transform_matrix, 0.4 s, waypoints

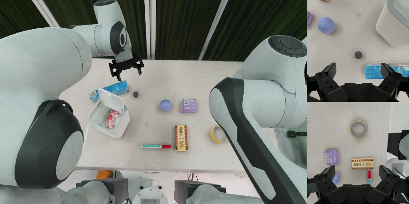R 321 -243 297, -5 1 -100, -100 -1 5, 85. L 519 113 184, -23 -14 -96, -36 93 -5, 85. Camera 106 -3 880, 38 1 -92, 3 -100 1
right matrix: 0.006 -0.999 -0.049 0.321 -1.000 -0.006 0.011 -0.243 -0.011 0.049 -0.999 0.297; gripper: 0.085
left matrix: -0.903 -0.365 -0.226 0.519 -0.339 0.930 -0.144 0.113 0.262 -0.053 -0.964 0.184; gripper: 0.085

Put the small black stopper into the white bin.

left matrix: -0.752 -0.582 -0.310 0.524 -0.538 0.813 -0.222 0.106 0.381 0.000 -0.925 0.082
